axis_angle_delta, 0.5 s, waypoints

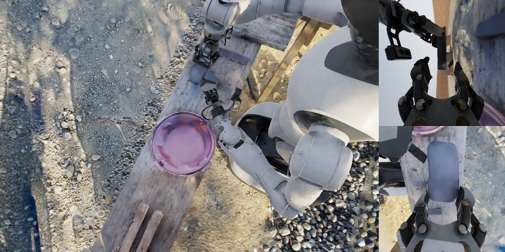R 440 -31 161, 0 45 -89, 100 -1 0, 70. L 388 53 159, 76 -65 0, 0 0 -100, 56. Camera 288 415 1106, 9 -18 -98, -90 -44 0

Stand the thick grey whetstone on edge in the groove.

right position: 0.0 0.0 0.0; rotation: 0.48 0.77 -0.41 0.2; gripper: 2.8
left position: 3.7 -3.1 0.4; rotation: -0.99 0.14 -0.02 1.3; gripper: 5.6
